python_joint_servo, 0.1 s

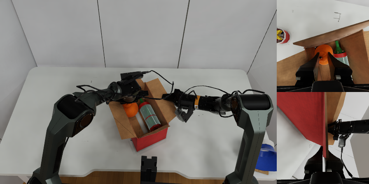R joints 2 117 -53 -76 -62 -78, 396 -95 137, 38 88 -28, -17 37 92, 3. L joints -37 122 -88 26 48 -66, 408 67 100, 40 8 -91, 20 -98 0, 25. Camera -235 9 980, 62 1 -79, 2 -100 0
right.servo_j([0.034, 2.041, -0.928, -1.321, -1.085, -1.355])
right.gripper.move(0.003)
left.servo_j([-0.653, 2.127, -1.527, 0.449, 0.845, -1.155])
left.gripper.move(0.025)

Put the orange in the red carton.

right.gripper.move(0.000)
left.servo_j([-0.661, 2.090, -1.564, 0.433, 0.912, -1.128])
left.gripper.move(0.029)
